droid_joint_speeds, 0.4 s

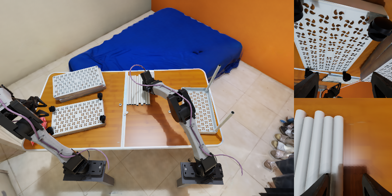R joints 32 146 112 -17 18 21, 559 -28 30, 68 4 -74, 6 -100 0, 38. L joints 53 122 107 -88 27 -63, 277 555 150, 25 -43 -87, 87 49 1, 61. Camera -137 -37 947, 53 2 -85, 2 -100 -1

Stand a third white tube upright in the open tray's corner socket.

[0.00, 0.00, -0.01, 0.00, 0.00, 0.00, 0.58, 0.00, 0.00, 0.00, 0.00, 0.00, 0.00, 0.31]
